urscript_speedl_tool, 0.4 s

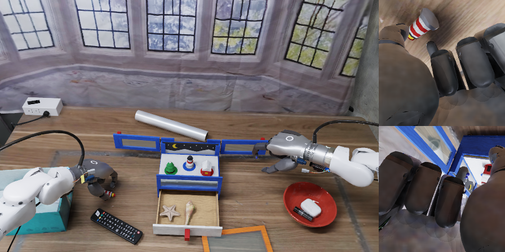R 246 766 646, -34 91 23, 47 37 -80, 34, tips -50 -139 237, -46 -183 236, -17 -140 136, 2 -141 135, 18 -144 125. L -240 891 616, 0 100 1, 11 -1 99, 32, tips -60 144 228, -60 186 228, -28 144 137, -6 148 132, 11 151 128. Camera 918, 2 69 72, 100 -3 0

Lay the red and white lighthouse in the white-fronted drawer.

speedl(in_tool([0.000, 0.000, 0.000, 0.00, 0.00, 0.00]), a=5) # right
rq_move(156) # right
set_thumb([0.000, 0.000, 0.000]) # right
set_index([0.000, 0.000, 0.000]) # right
set_middle([0.000, 0.000, 0.000]) # right
set_ring([0.000, 0.000, 0.000]) # right
set_little([0.000, 0.000, 0.000]) # right
speedl(in_tool([0.001, 0.001, 0.027, 0.00, 0.00, 0.00]), a=5) # left
rq_move(174) # left
set_thumb([0.000, 0.000, 0.000]) # left
set_index([0.000, 0.000, 0.000]) # left
set_middle([0.000, 0.000, 0.000]) # left
set_ring([0.000, 0.000, 0.000]) # left
set_little([0.000, 0.000, 0.000]) # left
